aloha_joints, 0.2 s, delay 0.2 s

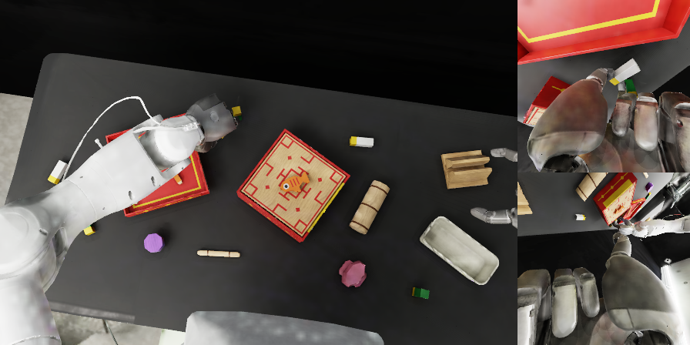R joints 124 -76 -57 92 -59 -13 22, 455 -332 238, 14 63 -76, -97 23 1, 96, tips -63 -41 197, -66 -156 195, -26 -77 96, -8 -80 90, 10 -87 79. L joints 74 -41 -7 67 -127 0 5, 522 184 33, 14 8 -99, 89 -44 9, 14, tips -43 84 190, -43 108 192, -25 79 99, -6 81 93, 14 87 84. Camera 257 46 1030, 19 3 -98, 18 -98 0
[1.295, -0.710, -0.130, 1.178, -2.219, 0.006, 0.083, 0.15, -0.043, 0.084, 0.190, -0.043, 0.108, 0.192, -0.025, 0.079, 0.099, -0.006, 0.081, 0.093, 0.014, 0.087, 0.084, 2.158, -1.328, -0.992, 1.608, -1.021, -0.230, 0.382, 1.00, -0.063, -0.041, 0.197, -0.066, -0.156, 0.195, -0.026, -0.077, 0.096, -0.008, -0.080, 0.090, 0.010, -0.087, 0.079]

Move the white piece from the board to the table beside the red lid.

[1.277, -0.672, -0.136, 1.118, -2.218, -0.006, 0.097, 0.00, -0.043, 0.084, 0.190, -0.043, 0.107, 0.192, -0.025, 0.079, 0.099, -0.006, 0.081, 0.093, 0.014, 0.087, 0.084, 2.158, -1.328, -0.992, 1.608, -1.021, -0.230, 0.382, 1.00, -0.063, -0.041, 0.197, -0.066, -0.156, 0.195, -0.026, -0.077, 0.096, -0.008, -0.080, 0.090, 0.010, -0.087, 0.079]
